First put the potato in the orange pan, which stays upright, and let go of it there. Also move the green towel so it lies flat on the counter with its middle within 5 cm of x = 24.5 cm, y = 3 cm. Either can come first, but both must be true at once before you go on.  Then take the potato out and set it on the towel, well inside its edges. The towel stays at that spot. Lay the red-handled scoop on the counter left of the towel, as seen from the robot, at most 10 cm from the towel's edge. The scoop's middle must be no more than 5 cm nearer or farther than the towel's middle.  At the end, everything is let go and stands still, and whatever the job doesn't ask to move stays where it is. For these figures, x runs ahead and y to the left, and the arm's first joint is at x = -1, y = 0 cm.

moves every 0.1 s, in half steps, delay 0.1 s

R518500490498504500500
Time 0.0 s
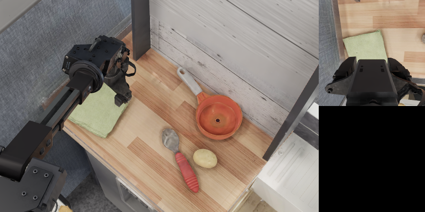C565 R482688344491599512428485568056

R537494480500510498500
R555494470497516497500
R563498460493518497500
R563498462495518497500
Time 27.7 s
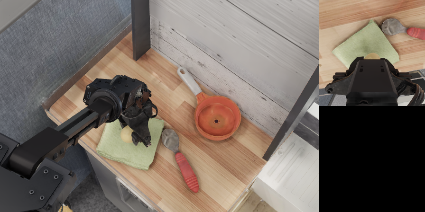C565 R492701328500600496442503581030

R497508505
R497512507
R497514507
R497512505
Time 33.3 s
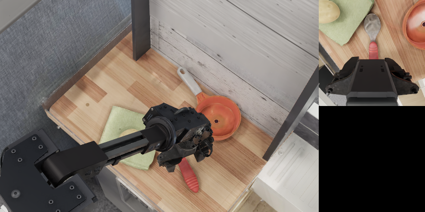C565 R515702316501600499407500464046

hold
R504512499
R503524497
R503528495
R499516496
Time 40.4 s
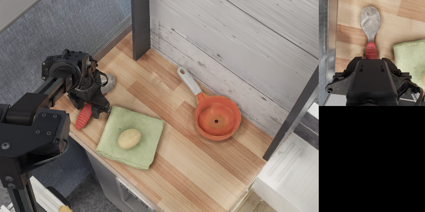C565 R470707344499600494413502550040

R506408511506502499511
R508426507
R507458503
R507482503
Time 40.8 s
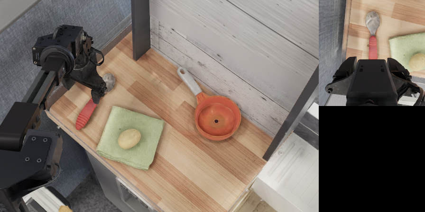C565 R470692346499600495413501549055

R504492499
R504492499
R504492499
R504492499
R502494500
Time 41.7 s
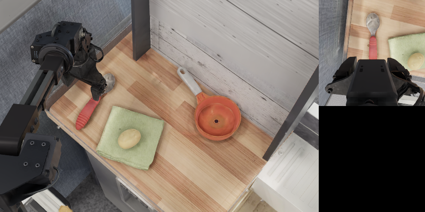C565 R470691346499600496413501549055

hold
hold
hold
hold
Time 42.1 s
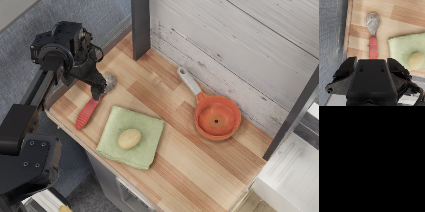C565 R470691346499600496413501549055

hold
hold
hold
hold
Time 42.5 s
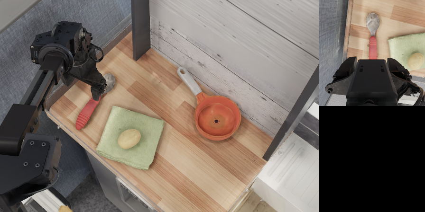C565 R470691346499600496413501549055

hold
hold
hold
hold
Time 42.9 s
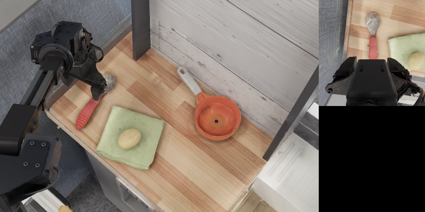C565 R470691346499600496413501549055

done
